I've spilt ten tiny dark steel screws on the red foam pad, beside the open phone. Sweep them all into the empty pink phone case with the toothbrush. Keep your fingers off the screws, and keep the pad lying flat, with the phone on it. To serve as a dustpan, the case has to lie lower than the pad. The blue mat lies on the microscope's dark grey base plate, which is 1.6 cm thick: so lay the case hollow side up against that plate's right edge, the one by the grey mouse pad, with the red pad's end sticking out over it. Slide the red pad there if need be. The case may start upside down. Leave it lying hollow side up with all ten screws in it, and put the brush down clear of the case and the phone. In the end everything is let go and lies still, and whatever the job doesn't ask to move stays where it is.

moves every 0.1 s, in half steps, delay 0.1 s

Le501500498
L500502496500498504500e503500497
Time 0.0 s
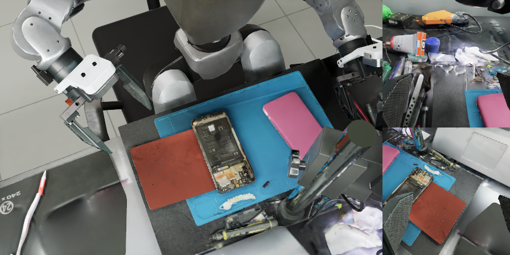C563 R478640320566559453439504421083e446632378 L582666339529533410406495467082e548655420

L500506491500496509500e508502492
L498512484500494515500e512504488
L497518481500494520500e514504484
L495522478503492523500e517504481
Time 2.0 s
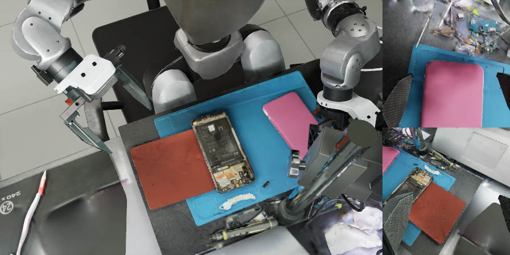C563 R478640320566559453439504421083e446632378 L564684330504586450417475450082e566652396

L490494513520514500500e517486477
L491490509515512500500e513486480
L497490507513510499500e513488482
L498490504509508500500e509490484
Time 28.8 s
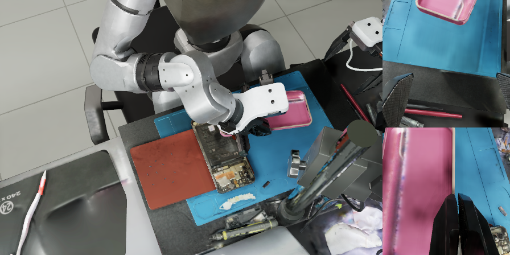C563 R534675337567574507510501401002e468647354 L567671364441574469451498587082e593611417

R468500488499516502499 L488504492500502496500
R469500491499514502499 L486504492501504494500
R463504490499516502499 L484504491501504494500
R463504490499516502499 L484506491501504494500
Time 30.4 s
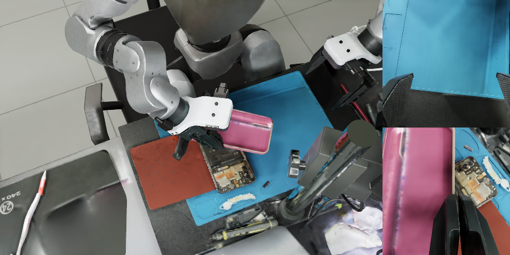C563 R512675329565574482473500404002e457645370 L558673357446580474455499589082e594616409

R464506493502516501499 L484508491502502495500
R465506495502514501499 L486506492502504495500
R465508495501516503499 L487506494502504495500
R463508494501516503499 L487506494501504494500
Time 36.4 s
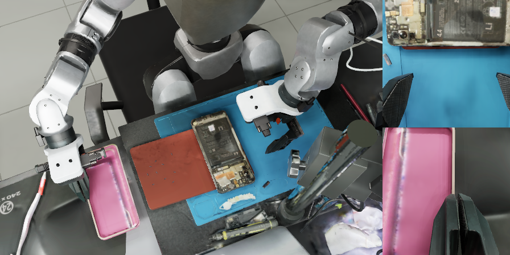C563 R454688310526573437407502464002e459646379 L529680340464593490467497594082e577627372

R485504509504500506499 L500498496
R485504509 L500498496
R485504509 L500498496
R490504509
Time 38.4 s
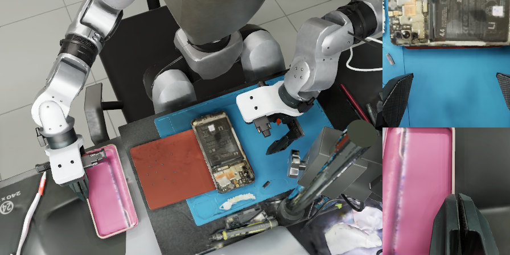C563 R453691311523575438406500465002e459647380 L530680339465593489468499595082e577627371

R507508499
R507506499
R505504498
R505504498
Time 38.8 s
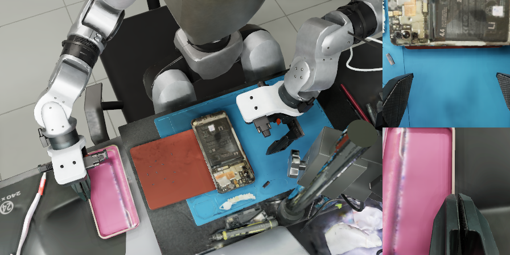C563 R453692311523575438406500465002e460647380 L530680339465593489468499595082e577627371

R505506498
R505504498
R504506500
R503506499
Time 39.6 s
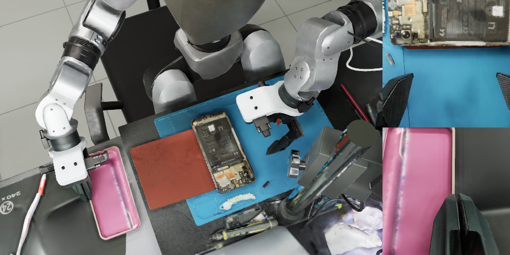C563 R453693311523574437406500465002e460647380 L530680339465593489468499595082e576627371

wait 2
R504498500 L494510499499500502500
R506498501 L489522500498500504500
R506498501 L492522499
R509498500 L495524496498498504500
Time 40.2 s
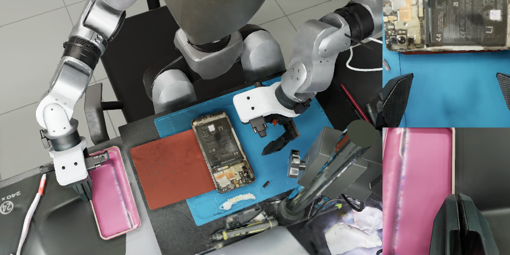C563 R454693311524574437406500465002e460647380 L528683340463592489468499595082e576629372

R509498500 L493528497
R511500500 L490532498500498504500
R508500501 L495524498
R511500500 L496522498
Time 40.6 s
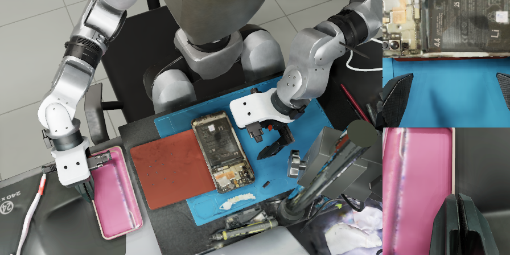C563 R455693311524574437406501465002e461648380 L526687339461591488468498595082e574631372

R514500502 L498524499499500502500
R514500502 L497524501
R513500501 L500518500
R508500501 L496512498
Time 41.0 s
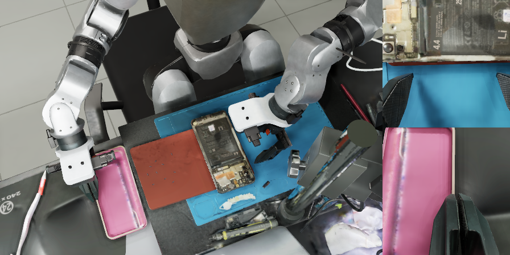C563 R456693311523574437406500465002e462648381 L525690339460591488468499595082e574633373

R505500502 L492508499
R505502502 L487506499
R505502502 L487504499
R505502502 L483504499
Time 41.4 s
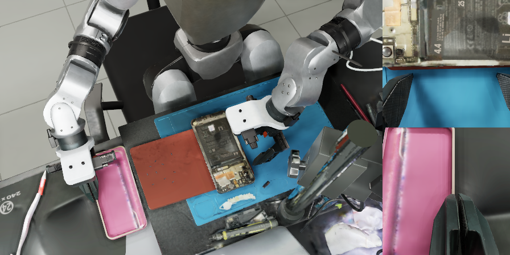C563 R456693311523574437406500466002e462648381 L524691338461591488468499595082e572633372

R505500502 L485502500
R505500502 L485500500
R504502502 L487500501
R504502502 L483500499
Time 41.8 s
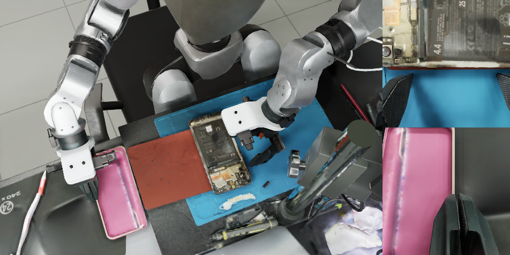C563 R456693311522574437406499466002e462648381 L523691338461591487468499595082e570633371

R504502502 L483500499
R504502502 L483500499
L485500500
L485500500
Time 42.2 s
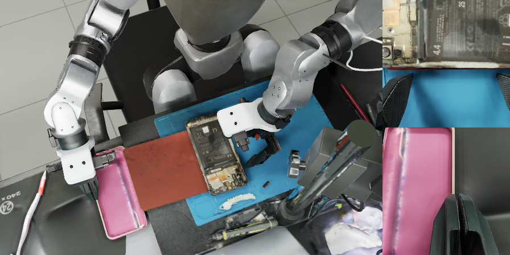C563 R456693311522574437406499466002e462648381 L521691337461591488468499595082e569634370

L484500502
L482500501
L482500501
L487500501
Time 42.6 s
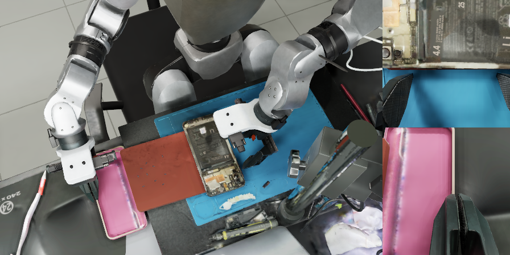C563 R456693311522574437406499466002e462648381 L519691337461591487468500595082e568634370

L487500501
L485500500
L485500500
L488500501
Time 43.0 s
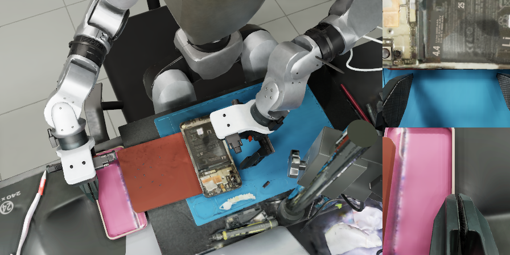C563 R456693311522574437406499466002e462648381 L518691336461591487468500595082e567634369

L492500503
L492500503
L492500503
L492500503
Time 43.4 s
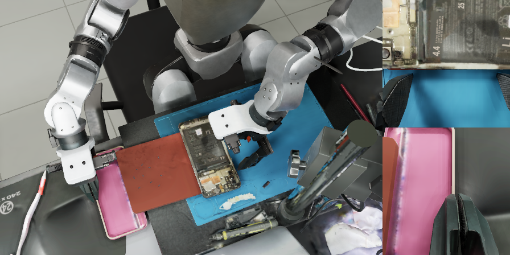C563 R456693311522574437406499466002e462648381 L517691336461591487468500595082e566634369

L494500504
L497500503
L497500503
L497500503
hold
R502502501501500498531 L503496503
R502500501501500498531 L509492504
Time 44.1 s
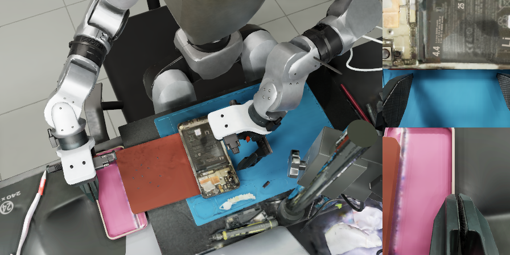C563 R457693312524574438407501464010e462648381 L517691336461591487468499595082e566634369

R495498498499502502522 L515484507
R492496494 L523478503
R492496494 L529474504
R494496495 L527470503
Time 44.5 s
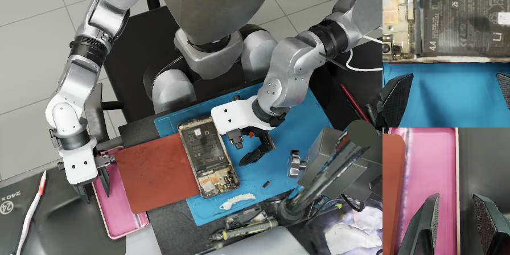C563 R457693312524575438406501465032e462648381 L519688338459590488469499595082e569633370

R495496496 L523476503
R495494496 L521476503
R495490496 L525474502
R497486497 L527470503
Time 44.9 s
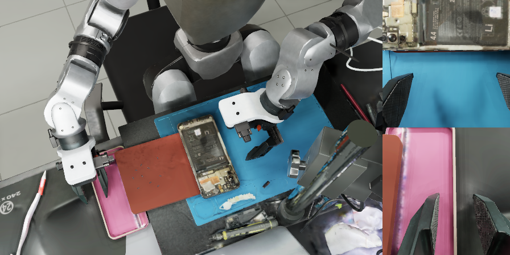C563 R456693312523575438406501465032e462648381 L522684339459590488469499595082e572631371

R497484497 L525470502
R497486497 L525470502
R496486498500502500500 L527470503
R497488501 L523474502
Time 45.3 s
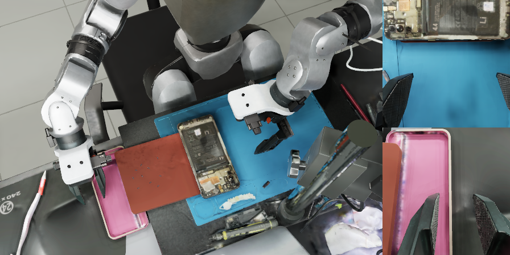C563 R456691311523574437406500466032e461647380 L525679340459590488469499595082e576628372

R471470491500512500500 L529464504
R445454482502522501500 L539454506
R443460481502524501500 L531464505
R460478487501518498500 L513480501
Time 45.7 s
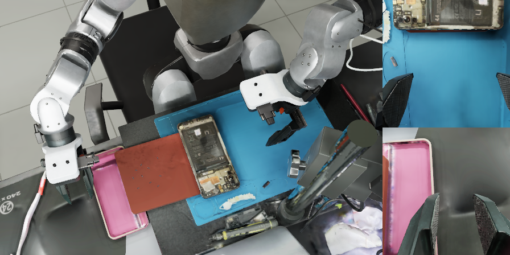C563 R449685308516575436403500475032e459646378 L530673341459591488469499595082e579625373

R466492492501514498500 L508494497
R465494491502514501500 L509496495
R465494491502516501500 L510496493
R465494489502516501500 L510496493
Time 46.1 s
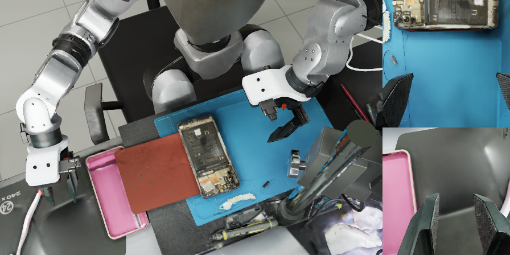C563 R444683307511575435401500483032e458646375 L530672342459591488469498595082e580624373

R473496492502512501500 L509498495
R470498493502510501500 L506500496
R470500493502512501500 L503500497
R467500490502512501500
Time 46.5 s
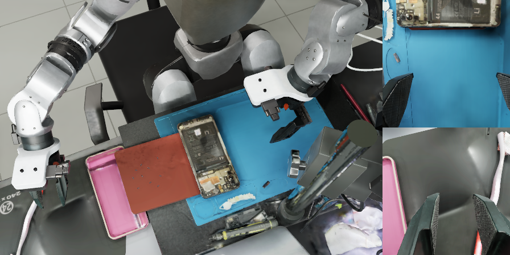C563 R439683305507576435400501490032e457645372 L530672341460591488468499595082e580624373

R471500491500512500500
R470500493502512501500
R475500493501510503500
R475498491501508503500
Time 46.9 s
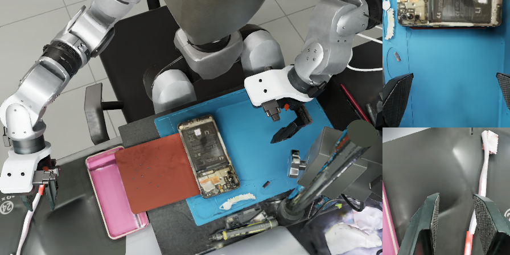C563 R435683303503576435400501497032e456645370 L531672341460591488468499595082e580624373

R478500495501508503500
R478498495501508503500
R485498495
R485498495
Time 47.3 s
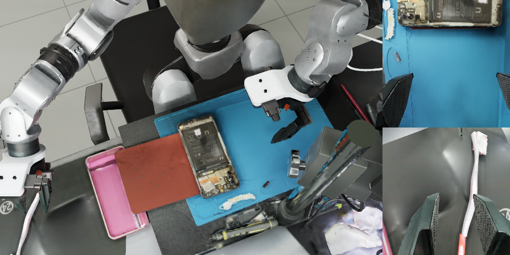C563 R433683303501576436400502501032e456644368 L531672341460591488468499595082e580624373

R484498497501504503500
R483496495
R485496495499506502500
R485498495498506504500
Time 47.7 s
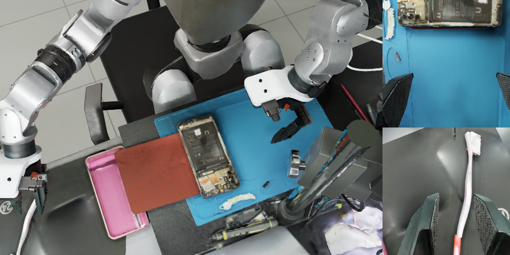C563 R431683302499577436400502503032e455644367 L531672341460591488468499595082e580624373

R485498493
R485498495501504503500
R485498495
R485496495501504503500
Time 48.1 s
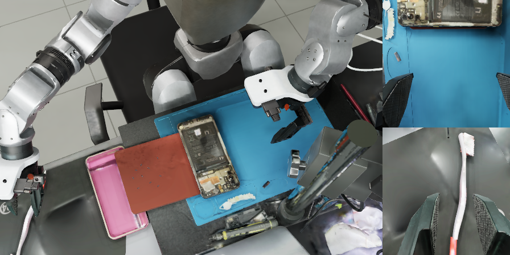C563 R429683302498577436400502506032e455643366 L531672341460591488468499595082e580624373

R486498496
R487496494500504504500
R485496493
R487496494500504504500
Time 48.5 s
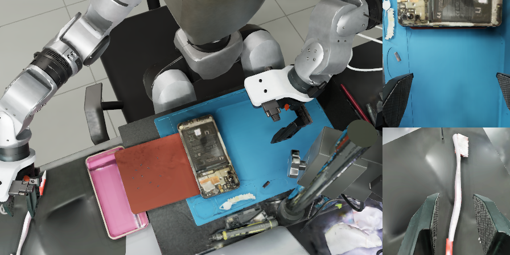C563 R428683301496577436400502508032e455643365 L531672341460591488468499595082e580624373

R490498498
R495496498
R496498498
R496498498
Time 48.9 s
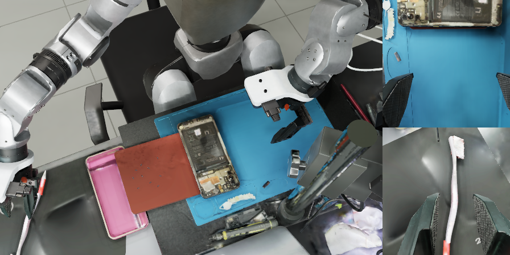C563 R427683301495577436400501509032e455643364 L531672341460591488468499595082e580624373

R496496498
R498496499
hold
hold
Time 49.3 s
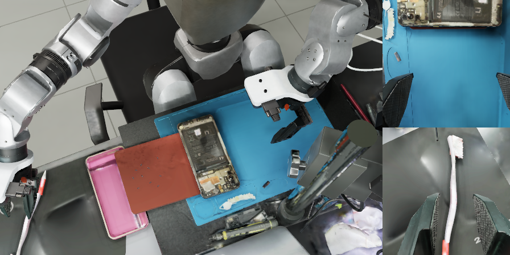C563 R427683301494577437400500510032e455643364 L531672341460591488468499595082e580624373

hold
hold
R500512500498498499500
R499524502500496500500
R499528502
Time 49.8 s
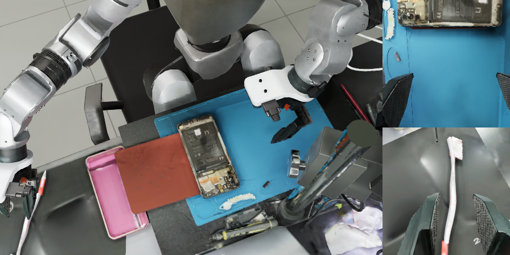C563 R426684301494576436400500509032e455643364 L531672341460591488468499595082e580624373

R503534503501494498500
R503534503501494498500
R505540504501494498500
R505528502
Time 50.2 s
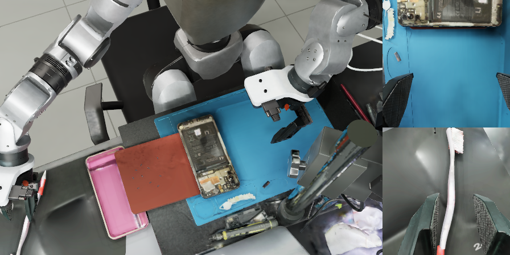C563 R426689301496577436400500506032e456643363 L531672341460591488468499595082e580624373

R504524502
R505524504
R503522503
R503518503
